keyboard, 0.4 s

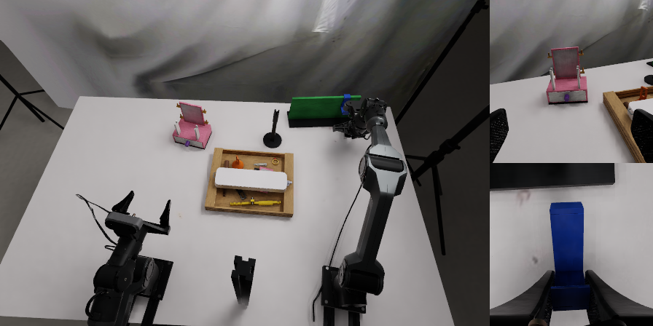R 408 872 639, 2 97 26, 100 -1 -3, 23. L -264 716 300, 19 13 97, 97 11 -21, 100. Camera 930, 0 86 51, 100 0 0

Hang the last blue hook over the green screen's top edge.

R> a34 r20 w1 i12 x23
